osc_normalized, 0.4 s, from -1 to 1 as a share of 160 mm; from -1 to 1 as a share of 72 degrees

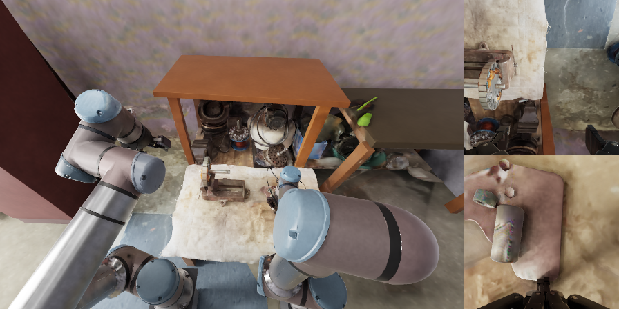R 347 -184 14, -1 3 -100, -41 -91 -2, 0. L 372 330 422, 49 2 -87, -3 100 1, 88. Camera -114 20 895, 70 3 -71, 4 -100 -1

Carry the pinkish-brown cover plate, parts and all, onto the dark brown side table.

[0.005, -0.020, 0.004, 0.000, -0.001, 0.013, 1.00, 0.000, 0.000, 0.000, 0.000, 0.000, 0.000, -1.00]
